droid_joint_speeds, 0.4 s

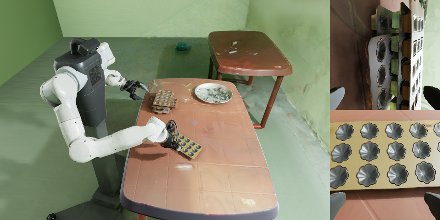R joints -57 -62 58 -90 -10 52 64, 487 -69 53, 26 51 -82, 89 -46 0, 82. L joints 157 -102 -128 -134 -110 32 3, 192 344 67, 90 5 -42, 42 2 91, 82. Camera 658 -866 903, -20 77 -60, 97 26 0

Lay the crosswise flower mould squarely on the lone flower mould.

[0.02, 0.02, 0.00, -0.03, 0.00, 0.03, 0.03, 0.00, 0.05, -0.01, 0.10, -0.02, 0.05, -0.12, -0.05, 0.00]
